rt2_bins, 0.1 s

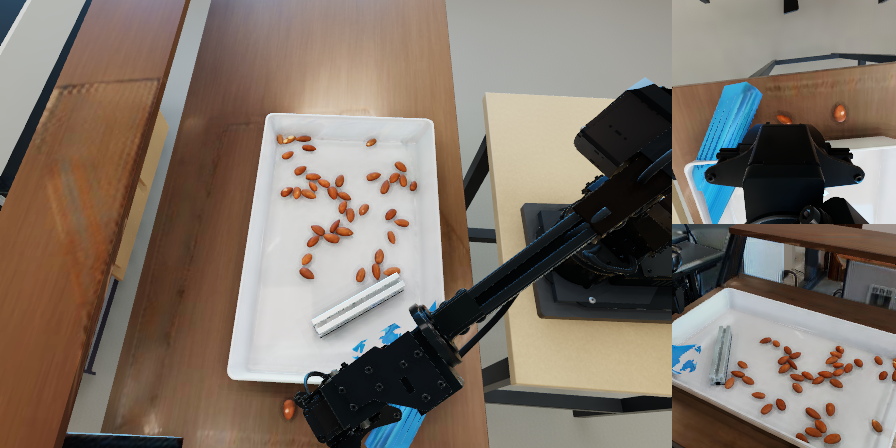R 310 212 53, -1 0 -100, 99 -11 0, 29. Camera 320 241 541, 2 -44 -90, -100 -4 0

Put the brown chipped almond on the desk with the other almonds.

0 131 118 129 128 128 115 113
